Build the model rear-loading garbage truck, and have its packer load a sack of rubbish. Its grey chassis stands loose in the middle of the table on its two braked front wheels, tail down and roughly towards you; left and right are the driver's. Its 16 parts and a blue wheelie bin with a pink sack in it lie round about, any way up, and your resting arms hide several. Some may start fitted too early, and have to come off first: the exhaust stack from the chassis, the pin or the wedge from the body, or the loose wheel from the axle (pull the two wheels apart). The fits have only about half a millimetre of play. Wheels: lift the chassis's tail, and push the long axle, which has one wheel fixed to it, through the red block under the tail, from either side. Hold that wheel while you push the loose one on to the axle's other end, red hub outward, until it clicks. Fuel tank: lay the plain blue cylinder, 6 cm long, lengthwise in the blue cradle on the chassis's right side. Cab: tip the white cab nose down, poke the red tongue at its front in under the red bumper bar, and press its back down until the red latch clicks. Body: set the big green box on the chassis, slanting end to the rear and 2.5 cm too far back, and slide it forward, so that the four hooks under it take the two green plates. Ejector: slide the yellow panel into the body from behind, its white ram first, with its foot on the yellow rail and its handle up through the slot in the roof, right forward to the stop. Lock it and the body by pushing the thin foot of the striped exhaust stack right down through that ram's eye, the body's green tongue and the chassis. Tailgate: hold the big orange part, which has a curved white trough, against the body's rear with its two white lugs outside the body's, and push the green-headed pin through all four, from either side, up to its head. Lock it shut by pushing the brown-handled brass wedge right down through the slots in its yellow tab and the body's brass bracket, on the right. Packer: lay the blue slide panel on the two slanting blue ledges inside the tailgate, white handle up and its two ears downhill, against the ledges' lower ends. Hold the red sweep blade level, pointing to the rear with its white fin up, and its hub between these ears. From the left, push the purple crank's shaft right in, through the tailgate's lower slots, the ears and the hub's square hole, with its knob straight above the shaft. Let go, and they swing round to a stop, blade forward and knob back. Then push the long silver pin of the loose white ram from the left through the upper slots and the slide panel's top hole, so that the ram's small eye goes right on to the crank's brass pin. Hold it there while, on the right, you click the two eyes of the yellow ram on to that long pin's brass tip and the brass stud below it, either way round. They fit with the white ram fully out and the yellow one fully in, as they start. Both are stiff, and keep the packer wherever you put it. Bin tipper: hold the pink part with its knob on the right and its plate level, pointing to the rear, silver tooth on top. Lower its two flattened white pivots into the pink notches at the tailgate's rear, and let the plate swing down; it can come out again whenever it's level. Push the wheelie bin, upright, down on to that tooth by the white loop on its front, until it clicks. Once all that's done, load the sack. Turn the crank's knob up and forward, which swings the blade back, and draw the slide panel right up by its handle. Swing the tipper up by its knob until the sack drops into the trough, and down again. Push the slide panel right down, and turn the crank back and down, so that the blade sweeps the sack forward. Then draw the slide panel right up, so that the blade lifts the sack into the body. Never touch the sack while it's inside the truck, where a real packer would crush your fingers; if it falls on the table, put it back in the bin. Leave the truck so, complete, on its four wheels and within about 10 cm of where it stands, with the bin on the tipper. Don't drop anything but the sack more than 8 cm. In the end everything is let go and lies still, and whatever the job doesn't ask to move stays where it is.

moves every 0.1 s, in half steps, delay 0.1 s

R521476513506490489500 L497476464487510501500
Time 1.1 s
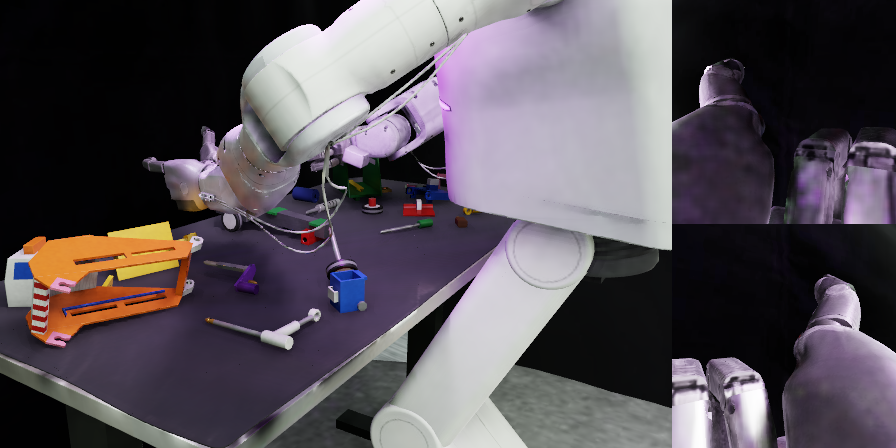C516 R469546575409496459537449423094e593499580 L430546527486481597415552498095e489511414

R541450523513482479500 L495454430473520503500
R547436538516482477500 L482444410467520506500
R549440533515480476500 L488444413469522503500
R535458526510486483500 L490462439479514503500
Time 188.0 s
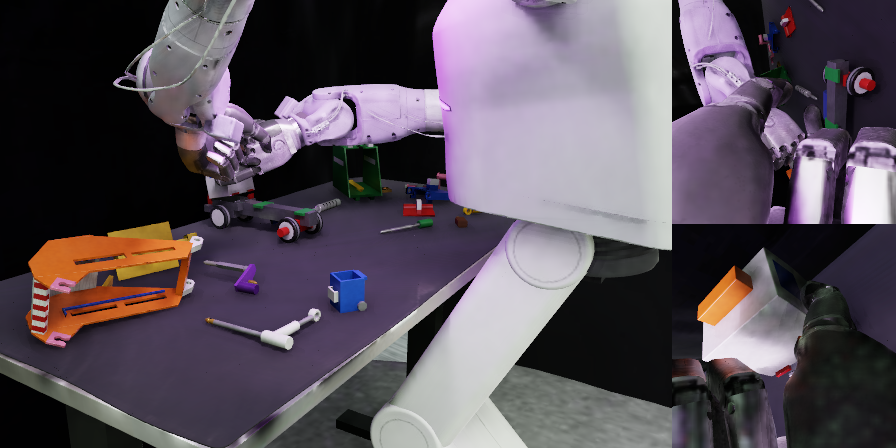C516 R445559560422537551555500584074e571523549 L467543498577544546438567541020e482471400

R495498502e492486512
R497498503
hold
hold
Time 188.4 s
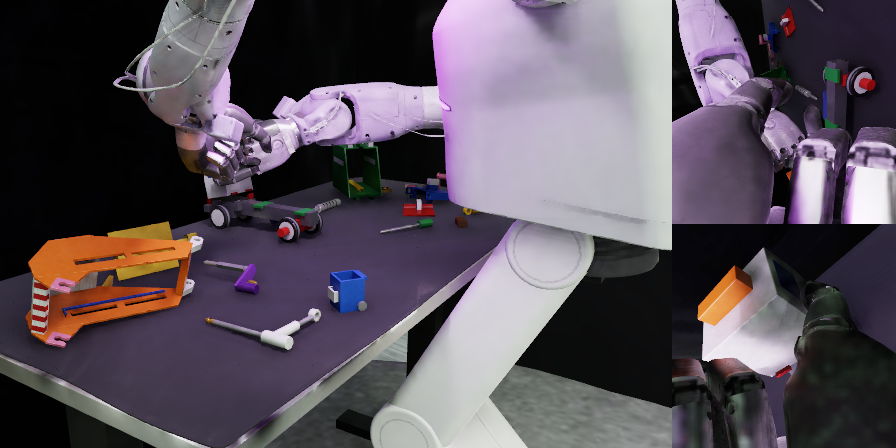C516 R444559560422537551555500584074e570522550 L467543498577544546438567541020e482471400

hold
R498498501
R497498499503498501490
hold
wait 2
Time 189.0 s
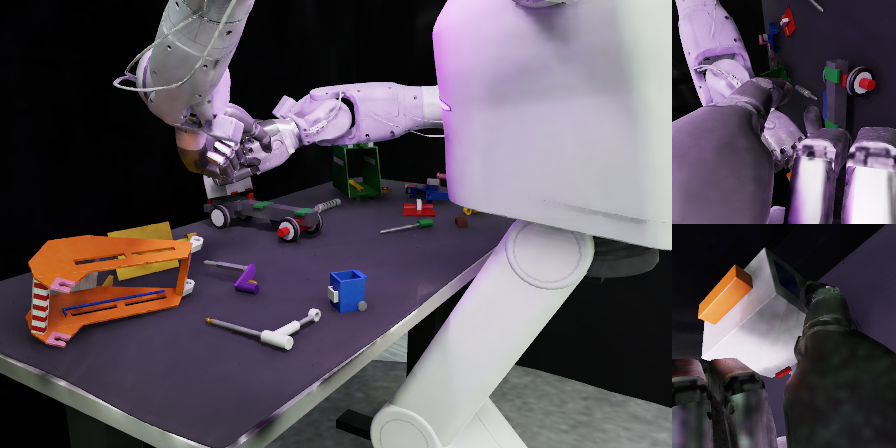C516 R444559560422536551554500584074e570522551 L467543498577544546438567541020e482471400

hold
R502502499503500503490
R505504496506500508490
R505506496506500508490
R505506498506500508490
R505504498506500508490
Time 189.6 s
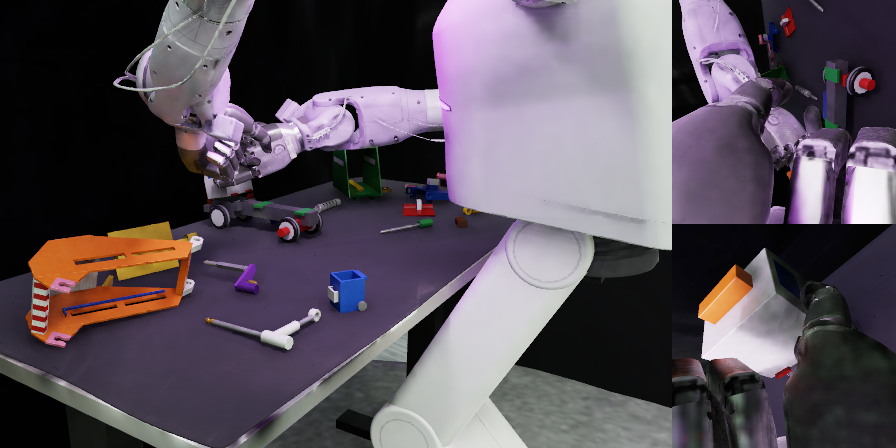C516 R444559559420530552554499584074e572523551 L467543498577544546438567541020e482471400

R505504496506500508490
R505506496506500508490
R507506497506500508490
R505506498505500507490
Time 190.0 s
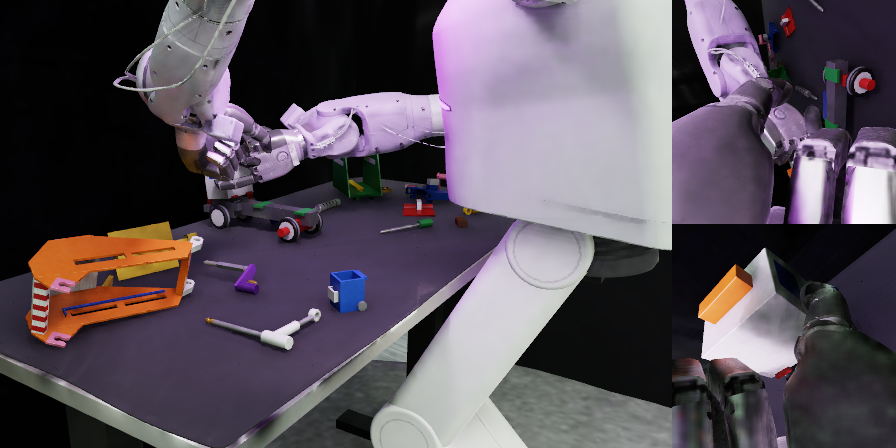C516 R445560559418522553554499584074e574524551 L467543498577544546438567541020e482471400

R503506497505500507490
R505506496506500508490
R505506498503500507490
R504508498
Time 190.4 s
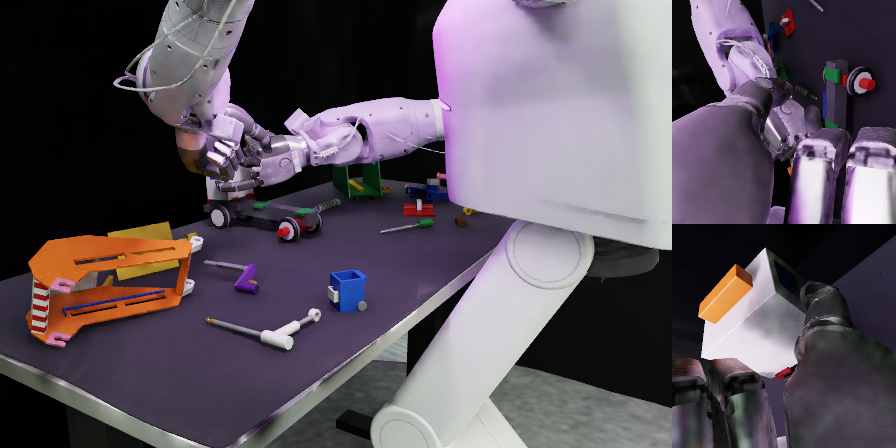C516 R446561558417516554554500584074e575525550 L467543498577544546438567541020e482471400

R503508497503500503490
R503506497
R502506499e499494507
R502504499e499494507
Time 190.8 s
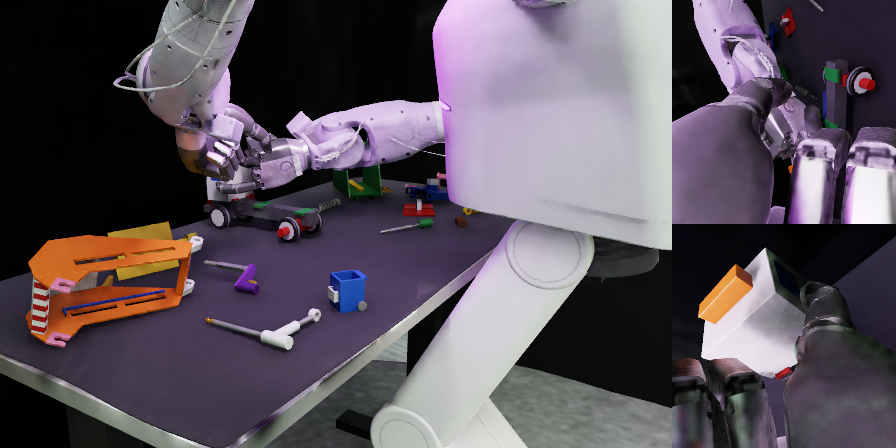C516 R446561558417514554555499584074e575525550 L467543498577544546438567541020e482471400

hold
R501504497
hold
hold
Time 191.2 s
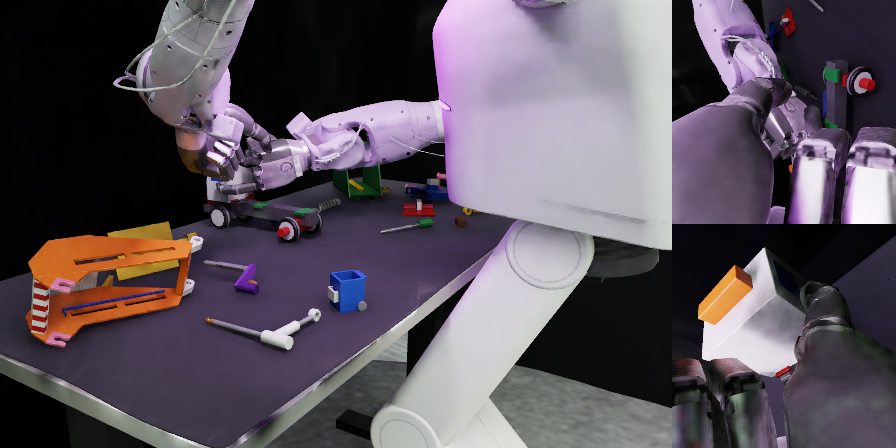C516 R446562558417514554554499584074e575525551 L467543498577544546438567541020e482471400

hold
hold
R500500500500500500515
R500500500500500500515
R500500500500500500514
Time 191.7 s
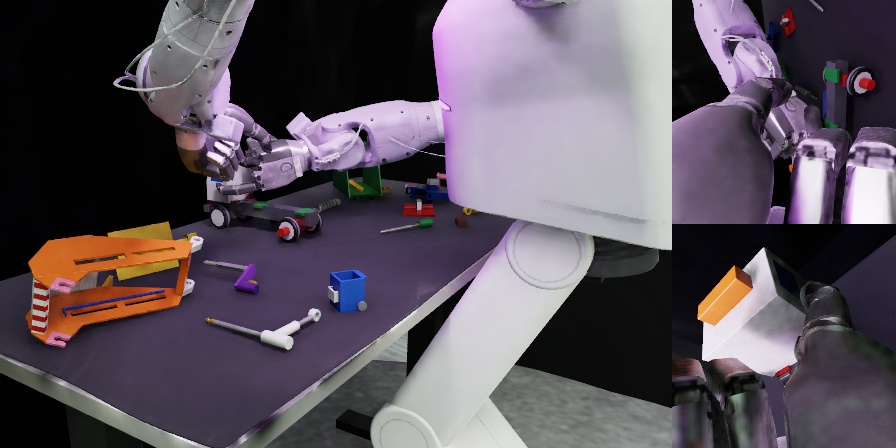C516 R446562558417515554554499584082e575525551 L467543498577544546438567541020e482471400

hold
hold
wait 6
R510498493500500500508
R520496487500500500508
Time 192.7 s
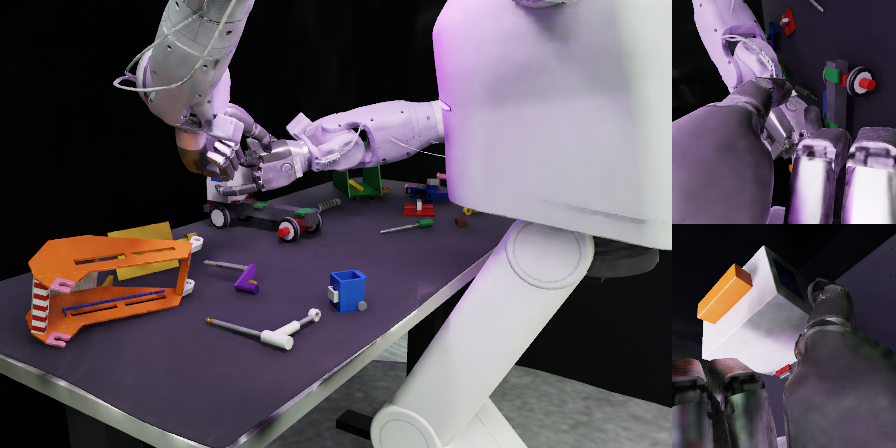C516 R447561557417514554554499584087e576525551 L467543498577544546438567541020e482471400

R525500487499500498505
R516500493
R518500501
R524498505500504500500
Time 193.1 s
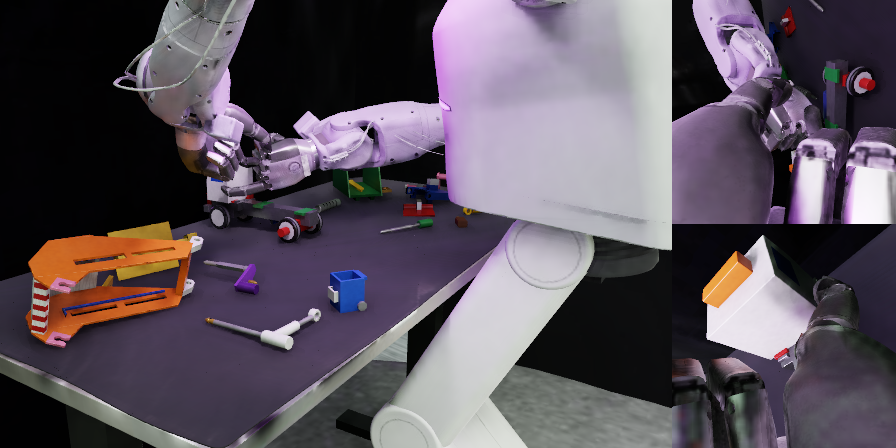C516 R451561555417515554554499584091e581527553 L467543498577544546438567541020e482471400

R527500508500506500500
R527498508499506498500
R527498508
R522500506500504500500
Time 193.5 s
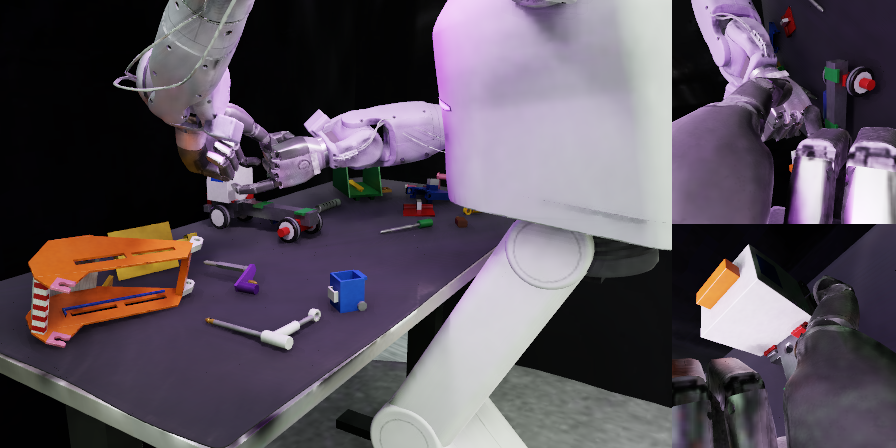C516 R457560557419516557557499582091e586529554 L467543498577544546438567541020e482471400

R521502513498506501500
R521500519497506499500
R520500522499506498500
R518500521500506500500
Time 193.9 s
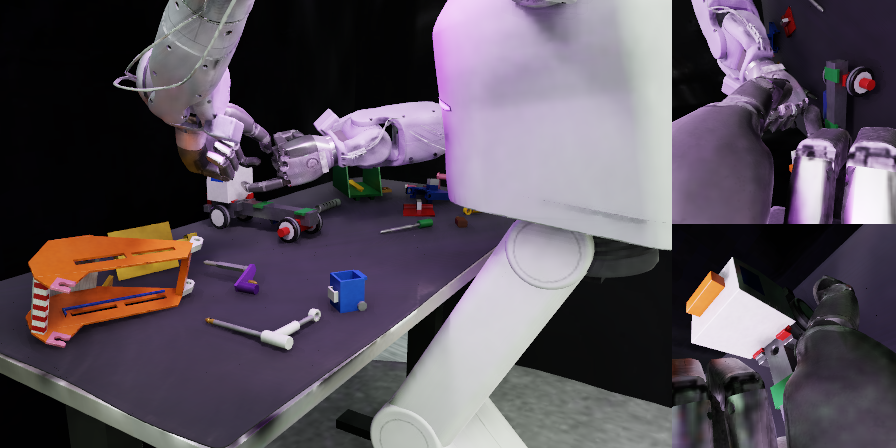C516 R461560560422516560561500579091e590529555 L467543498577544546438567541020e482471400

R520500520500506500500
R520500522499508498500
R520502522499508498500
R518502521
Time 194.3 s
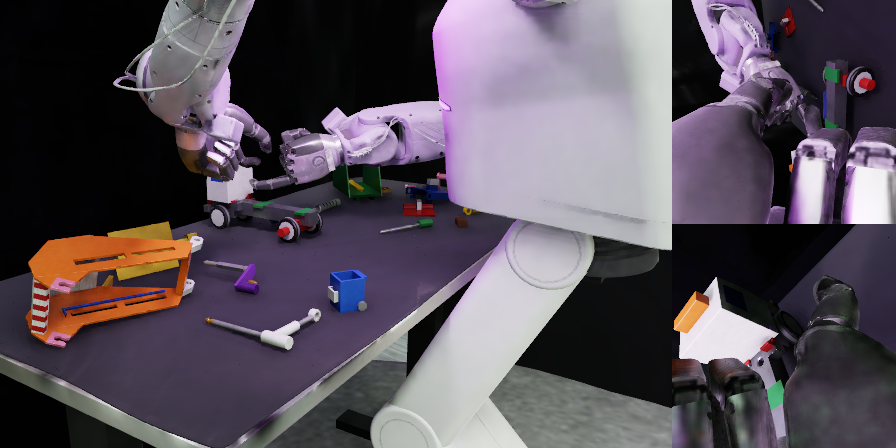C516 R465560564425517564565500576091e594530557 L467543498577544546438567541020e482471400

R518500521499506498500
R520498520499508498500
R520500520500506500500
R520502522500506500500
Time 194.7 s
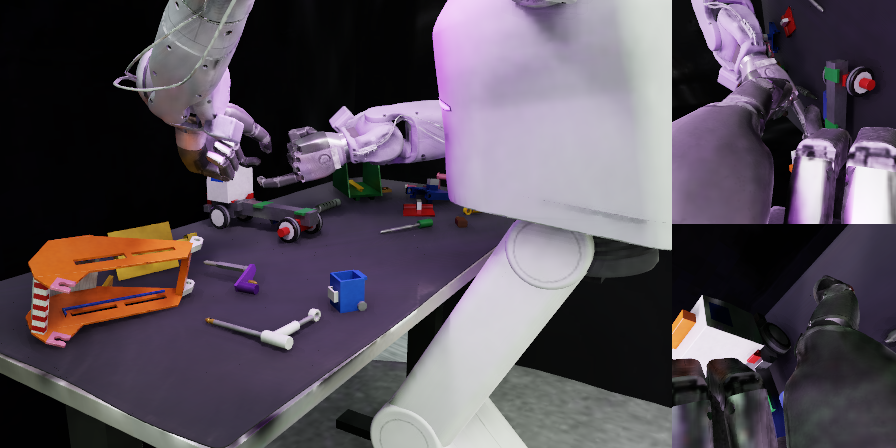C516 R469560569428517567568500573091e597530558 L467543498577544546438567541020e482471400

R520500520497506499500
R520500520497506499500
R520500522500506500500
R520502520500506500500
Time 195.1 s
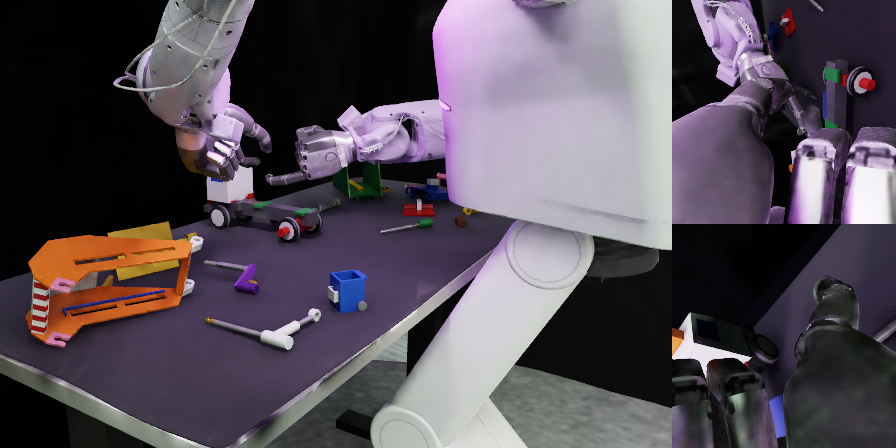C516 R473560573431518570571501570091e601530559 L467543498577544546438567541020e482471400

R518500521499508498500
R518500521499508498500
R520500520500506500500
R520500520500506500500
